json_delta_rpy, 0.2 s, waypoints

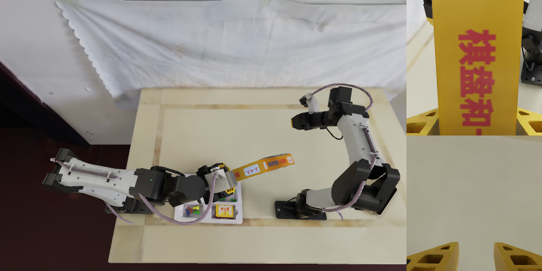R 320 -327 193, 41 43 -80, 37 -88 -29, 25. L 38 -35 309, 40 -83 -39, -91 -34 -21, 41. Camera -160 28 935, 48 3 -88, 4 -100 -1

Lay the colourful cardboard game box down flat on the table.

{"right": {"position": {"x": 0.0, "y": 0.2, "z": -0.2}, "rotation": {"roll": 0.0, "pitch": 0.1, "yaw": 0.0}}, "left": {"position": {"x": 6.7, "y": 4.7, "z": 9.1}, "rotation": {"roll": -1.8, "pitch": 3.1, "yaw": -0.6}, "grip": 0.39}}
